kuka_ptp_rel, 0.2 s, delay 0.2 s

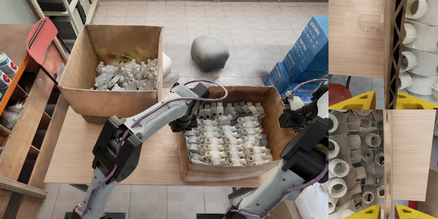R joints -40 125 108 -69 -10 -40, 352 -490 302, 16 9 -98, 2 -100 -9, 11. L joints -44 128 111 -69 -4 -51, 334 -75 297, 11 -1 -99, 12 -99 2, 12. Camera -15 -10 993, 53 0 -85, 1 -100 0

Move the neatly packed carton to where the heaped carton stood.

R: PTP_REL {A1 0.03, A2 -0.22, A3 -0.32, A4 0.27, A5 0.07, A6 0.09}
R: GRIP(0.0)
L: PTP_REL {A1 0.15, A2 -0.11, A3 -0.17, A4 0.20, A5 0.35, A6 0.20}
L: GRIP(0.0)
